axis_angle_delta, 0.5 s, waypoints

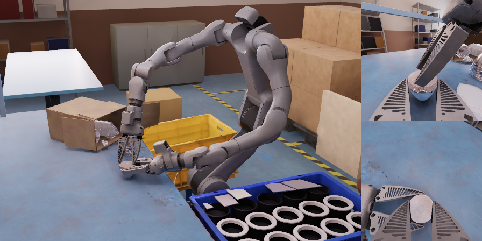R 625 130 74, 29 41 -87, 82 -57 1, 54. L 619 133 42, 79 -56 -26, -58 -82 1, 71. Camera 968 1747 857, -32 -88 -34, -94 34 0

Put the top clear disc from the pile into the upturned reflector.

right position: 0.0 0.0 0.0; rotation: 0.36 0.37 -0.86 0.1; gripper: 7.2
left position: 0.0 0.0 0.0; rotation: -0.01 0.88 0.48 0.1; gripper: 6.6
